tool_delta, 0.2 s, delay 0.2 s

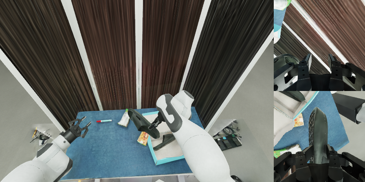R 83 828 467, -55 83 -8, -44 -37 -82, 29. L -345 799 488, 58 2 81, -60 -67 44, 38. Camera 1154, -1 73 69, 100 2 0

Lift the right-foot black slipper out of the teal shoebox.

R423529524483477536471 L500500500500500500501
